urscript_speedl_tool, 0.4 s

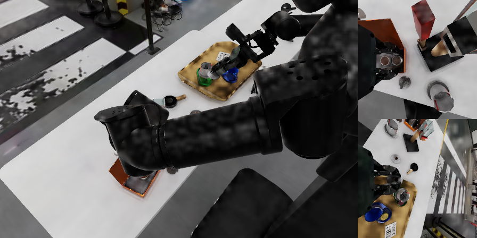R 162 750 861, -64 74 20, 31 0 95, 15. L -113 897 483, 0 100 1, 89 0 -45, 39. Camera 918, 0 79 62, 100 0 0

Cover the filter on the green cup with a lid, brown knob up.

speedl(in_tool([0.009, 0.023, 0.014, 0.00, 0.00, 0.00]), a=5) # right
rq_move(255) # right
speedl(in_tool([0.000, 0.000, 0.000, 0.00, 0.00, 0.00]), a=5) # left
rq_move(255) # left
